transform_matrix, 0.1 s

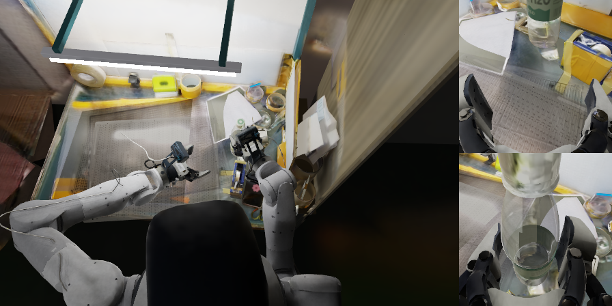R 530 -59 185, 84 51 -20, 52 -85 0, 62. L 459 71 115, 55 -81 -21, -83 -56 1, 106. Camera 17 -46 1160, 41 2 -91, 3 -100 0
right matrix: 0.169 0.519 0.838 0.530 0.102 -0.855 0.509 -0.059 0.980 -0.001 -0.198 0.185; gripper: 0.062
left matrix: 0.121 -0.828 0.548 0.459 -0.170 -0.561 -0.810 0.071 0.978 0.005 -0.208 0.115; gripper: 0.106

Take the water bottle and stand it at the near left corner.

right matrix: 0.156 0.625 0.765 0.520 0.123 -0.781 0.612 -0.029 0.980 -0.001 -0.198 0.188; gripper: 0.050
left matrix: 0.122 -0.829 0.546 0.459 -0.171 -0.560 -0.811 0.071 0.978 0.006 -0.210 0.115; gripper: 0.107
